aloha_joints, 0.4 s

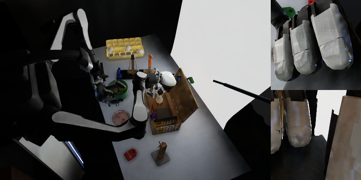R joints -14 -99 76 -78 -60 42, 519 36 108, 11 58 -81, -98 18 0, 32, tips 34 100 69, 35 43 75, 22 72 5, 35 72 -11, 51 70 -24. L joints 63 -60 44 -128 46 1, 282 31 167, 89 -43 -16, -45 -79 -42, 55, tips 34 -112 75, 37 -32 76, 19 -71 12, 34 -70 -2, 41 -78 -26. Camera 122 -570 1023, 22 56 -80, 93 -37 0
[1.093, -1.044, 0.764, -2.233, 0.797, 0.014, 0.58, 0.034, -0.112, 0.075, 0.037, -0.032, 0.076, 0.019, -0.071, 0.012, 0.034, -0.070, -0.002, 0.041, -0.078, -0.026, -0.241, -1.724, 1.321, -1.360, -1.051, 0.727, 0.33, 0.034, 0.100, 0.069, 0.035, 0.043, 0.075, 0.022, 0.072, 0.005, 0.035, 0.072, -0.011, 0.051, 0.070, -0.024]

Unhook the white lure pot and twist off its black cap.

[1.149, -1.041, 0.720, -2.257, 0.795, -0.003, 0.65, 0.034, -0.113, 0.075, 0.037, -0.032, 0.076, 0.019, -0.071, 0.012, 0.034, -0.070, -0.002, 0.041, -0.078, -0.026, -0.254, -1.729, 1.329, -1.373, -1.042, 0.739, 0.30, 0.034, 0.101, 0.069, 0.035, 0.042, 0.075, 0.022, 0.072, 0.005, 0.035, 0.072, -0.011, 0.051, 0.070, -0.024]
